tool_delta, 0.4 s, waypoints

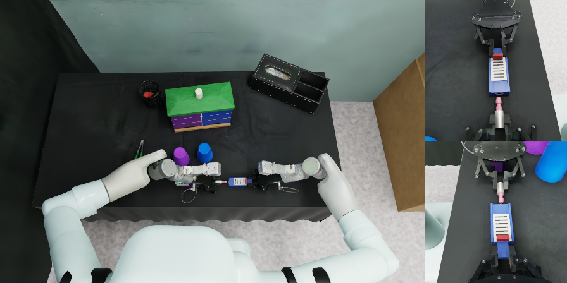R 143 1163 299, -77 64 -1, 0 0 100, 16. L 8 1161 298, 70 71 2, 2 0 -100, 12. Camera 1177, -1 93 37, 100 1 0

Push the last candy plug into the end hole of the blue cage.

R501500501500500500484 L506502508500500500488
